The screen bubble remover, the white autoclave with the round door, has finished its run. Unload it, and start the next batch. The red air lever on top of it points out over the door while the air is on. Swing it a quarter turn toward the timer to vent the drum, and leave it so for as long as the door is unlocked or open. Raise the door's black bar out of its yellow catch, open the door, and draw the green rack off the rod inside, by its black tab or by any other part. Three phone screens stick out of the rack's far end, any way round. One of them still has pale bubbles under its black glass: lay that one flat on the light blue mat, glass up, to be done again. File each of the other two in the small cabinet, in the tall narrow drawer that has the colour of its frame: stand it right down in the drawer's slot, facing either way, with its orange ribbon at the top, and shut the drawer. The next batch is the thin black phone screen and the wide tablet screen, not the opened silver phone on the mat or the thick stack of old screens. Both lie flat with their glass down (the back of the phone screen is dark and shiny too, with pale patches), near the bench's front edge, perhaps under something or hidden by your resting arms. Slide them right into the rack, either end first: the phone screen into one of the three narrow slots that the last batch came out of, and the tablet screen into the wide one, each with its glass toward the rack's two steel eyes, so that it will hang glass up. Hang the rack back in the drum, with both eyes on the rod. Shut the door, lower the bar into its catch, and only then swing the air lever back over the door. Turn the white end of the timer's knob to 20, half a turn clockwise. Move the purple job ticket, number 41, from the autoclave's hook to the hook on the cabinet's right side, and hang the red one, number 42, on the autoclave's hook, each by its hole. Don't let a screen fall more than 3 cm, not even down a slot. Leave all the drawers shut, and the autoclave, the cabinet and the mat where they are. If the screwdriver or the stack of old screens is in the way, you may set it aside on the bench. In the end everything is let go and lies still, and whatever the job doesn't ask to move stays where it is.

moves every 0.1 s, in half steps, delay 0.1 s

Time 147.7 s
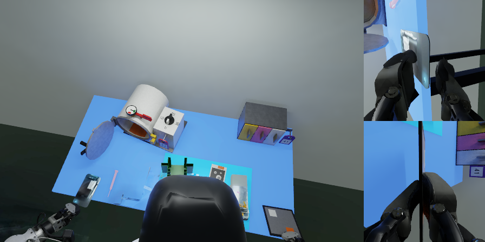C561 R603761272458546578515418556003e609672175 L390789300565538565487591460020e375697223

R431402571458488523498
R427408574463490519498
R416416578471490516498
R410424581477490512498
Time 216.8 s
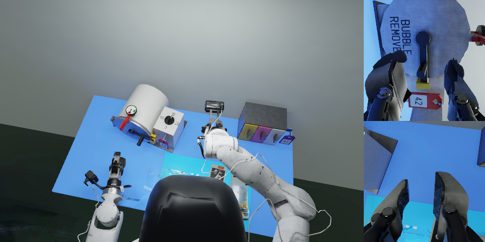C561 R538728370504569572600500494028e596712285 L437759350499508600505400508039e427740209

hold
hold
R498504498
R498504498
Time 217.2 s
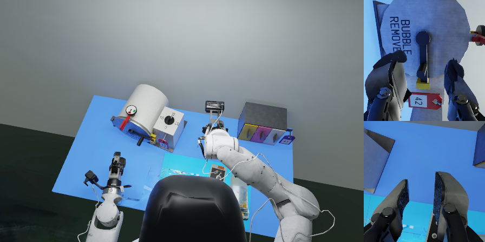C561 R538728370504570572600500494028e598710285 L437759350499508600505400508039e427740209

hold
hold
hold
hold
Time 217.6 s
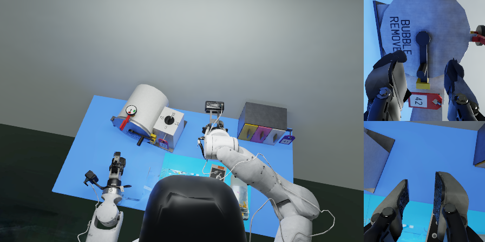C561 R538728370504570571600500494028e598710285 L437759350499508600505400508039e427740209

hold
hold
hold
hold
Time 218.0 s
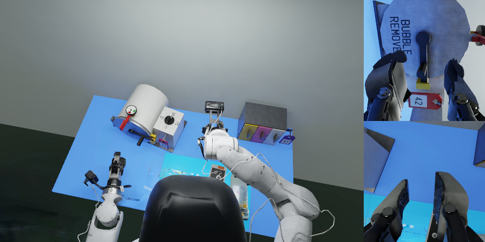C561 R538728370504570571600500494028e598710285 L437759350499508600505400508039e427740209

hold
hold
hold
hold
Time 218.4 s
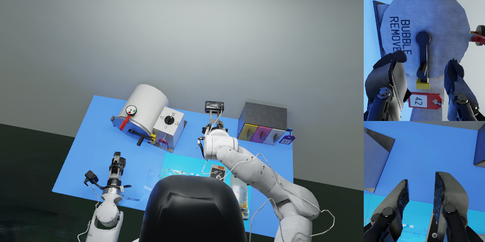C561 R538728370504570571600500494028e598710285 L437759350499508600505400508039e427740209

done
